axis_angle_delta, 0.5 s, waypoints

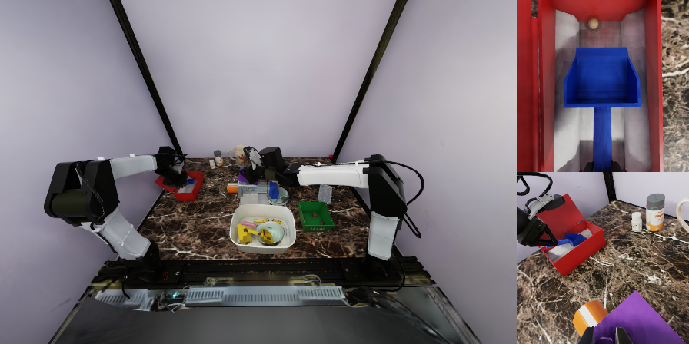R 330 78 218, 53 76 -38, 74 -63 -22, 16. L 377 408 93, 40 -1 -92, -1 -100 1, 12. Camera -170 14 643, 76 -1 -65, -1 -100 0

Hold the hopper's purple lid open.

right position: 0.0 0.7 -1.6; rotation: -0.99 -0.16 -0.06 13.8; gripper: 1.1
left position: 1.0 0.2 0.0; rotation: 0.00 -0.95 0.32 1.6; gripper: 0.0
